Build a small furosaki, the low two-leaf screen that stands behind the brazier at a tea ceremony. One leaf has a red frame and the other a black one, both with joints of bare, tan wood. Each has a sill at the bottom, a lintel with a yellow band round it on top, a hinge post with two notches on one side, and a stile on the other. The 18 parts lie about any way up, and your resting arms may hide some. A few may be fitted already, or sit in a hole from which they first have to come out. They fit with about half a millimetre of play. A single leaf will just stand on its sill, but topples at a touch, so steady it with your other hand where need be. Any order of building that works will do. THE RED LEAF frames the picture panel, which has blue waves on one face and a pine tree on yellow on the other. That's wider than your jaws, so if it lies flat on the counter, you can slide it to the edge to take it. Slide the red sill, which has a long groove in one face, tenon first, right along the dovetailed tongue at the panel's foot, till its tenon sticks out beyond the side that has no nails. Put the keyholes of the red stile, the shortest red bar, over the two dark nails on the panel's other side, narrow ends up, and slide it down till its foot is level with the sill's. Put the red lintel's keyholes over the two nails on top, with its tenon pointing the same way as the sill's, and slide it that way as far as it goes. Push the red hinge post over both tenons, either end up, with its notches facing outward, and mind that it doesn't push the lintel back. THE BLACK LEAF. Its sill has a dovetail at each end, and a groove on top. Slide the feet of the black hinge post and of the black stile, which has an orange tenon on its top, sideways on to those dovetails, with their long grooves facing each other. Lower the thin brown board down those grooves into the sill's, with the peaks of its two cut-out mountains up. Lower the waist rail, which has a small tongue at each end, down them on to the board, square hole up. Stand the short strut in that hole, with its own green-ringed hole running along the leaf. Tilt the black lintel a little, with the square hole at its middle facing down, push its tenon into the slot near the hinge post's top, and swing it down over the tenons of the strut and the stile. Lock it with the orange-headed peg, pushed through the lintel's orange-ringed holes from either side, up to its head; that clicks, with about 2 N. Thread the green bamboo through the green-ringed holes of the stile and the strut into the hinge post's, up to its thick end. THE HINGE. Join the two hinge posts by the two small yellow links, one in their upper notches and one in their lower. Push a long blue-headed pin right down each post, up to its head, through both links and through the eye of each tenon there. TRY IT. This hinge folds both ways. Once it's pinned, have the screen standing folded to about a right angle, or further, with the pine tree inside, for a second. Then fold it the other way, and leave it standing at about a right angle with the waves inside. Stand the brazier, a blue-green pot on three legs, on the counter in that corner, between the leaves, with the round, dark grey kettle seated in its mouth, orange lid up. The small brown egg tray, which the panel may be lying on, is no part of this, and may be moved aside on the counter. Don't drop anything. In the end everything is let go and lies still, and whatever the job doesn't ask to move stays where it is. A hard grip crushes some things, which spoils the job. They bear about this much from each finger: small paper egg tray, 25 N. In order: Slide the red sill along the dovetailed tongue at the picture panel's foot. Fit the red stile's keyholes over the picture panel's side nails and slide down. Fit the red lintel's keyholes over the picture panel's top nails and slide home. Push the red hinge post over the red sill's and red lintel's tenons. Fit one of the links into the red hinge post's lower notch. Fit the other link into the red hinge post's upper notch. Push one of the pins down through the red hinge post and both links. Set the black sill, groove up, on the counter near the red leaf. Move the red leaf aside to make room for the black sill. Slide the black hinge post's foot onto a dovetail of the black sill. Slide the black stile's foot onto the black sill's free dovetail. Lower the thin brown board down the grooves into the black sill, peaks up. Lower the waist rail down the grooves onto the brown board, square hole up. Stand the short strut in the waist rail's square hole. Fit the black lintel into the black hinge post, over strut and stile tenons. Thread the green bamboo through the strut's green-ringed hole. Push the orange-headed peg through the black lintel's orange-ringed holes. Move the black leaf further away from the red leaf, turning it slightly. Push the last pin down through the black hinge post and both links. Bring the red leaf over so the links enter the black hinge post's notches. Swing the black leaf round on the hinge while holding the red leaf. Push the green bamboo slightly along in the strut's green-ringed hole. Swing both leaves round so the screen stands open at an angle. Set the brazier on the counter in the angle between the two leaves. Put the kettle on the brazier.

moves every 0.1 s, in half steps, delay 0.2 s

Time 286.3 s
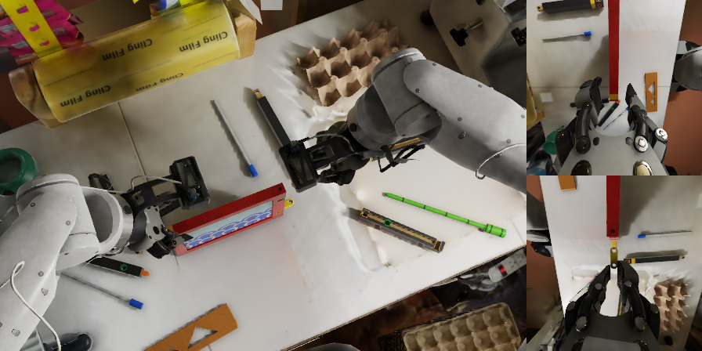C572 R523731326453587483462499593011e615674290 L472724305546587519538501407039e415654221

R498514498
R498514498
R498514498500502500490
R498514498
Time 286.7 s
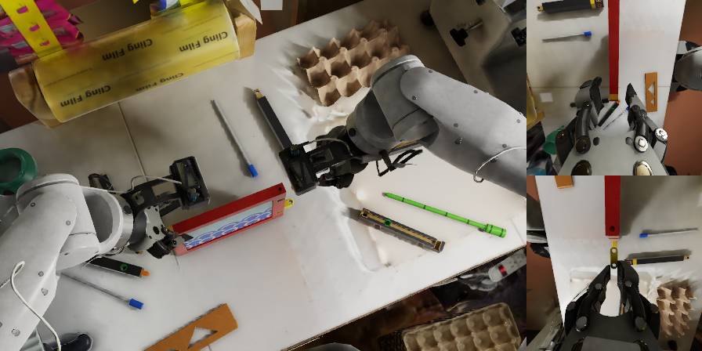C572 R523734326453587483463499593011e616676290 L472724305546587519538501407039e415654221

R498510498e503516503
R498504498e502514502
hold
hold
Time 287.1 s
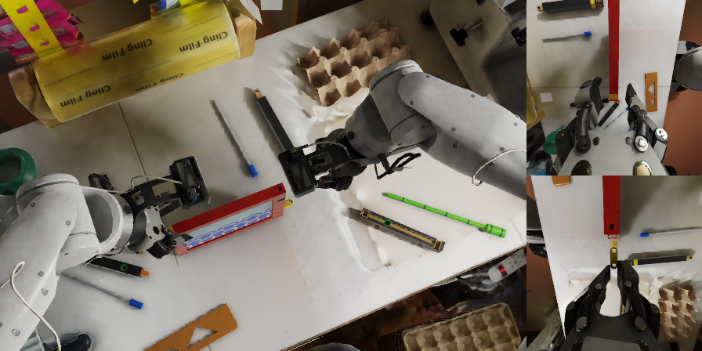C572 R523736326453587483464499593011e616678291 L472724305546587519538501407039e415654221

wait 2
L504508501
L507514504
L510518502
L510518502
